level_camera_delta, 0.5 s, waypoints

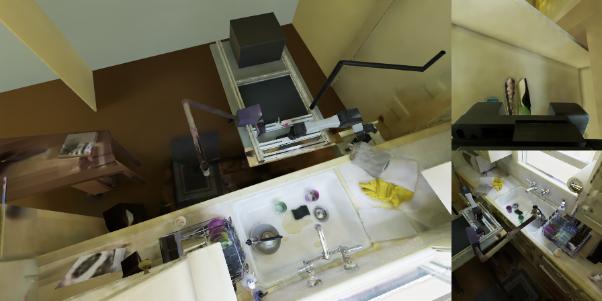R 1026 1483 618, 62 74 -27, 29 -53 -80, 22. Camera 1313, 0 93 38, 100 0 0

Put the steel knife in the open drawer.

R502492498500501499496
